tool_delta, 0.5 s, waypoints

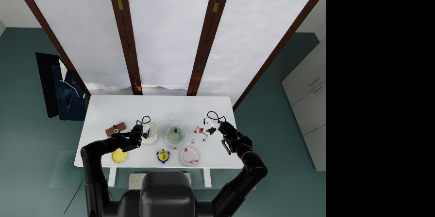R 294 1074 463, -49 87 -10, -20 0 98, 42, tips -53 122 179, -56 183 195, -58 128 143, -77 133 132, -96 140 122. L -84 1136 434, 32 93 -21, 17 16 97, 0, tips 39 126 196, 41 163 207, 43 126 150, 65 130 145, 85 133 139. Camera 1269, 1 87 49, 100 -1 0

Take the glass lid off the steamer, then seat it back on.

R500500500500500500505t500500500i500499500 L498461457501501500500i500500500r500500500
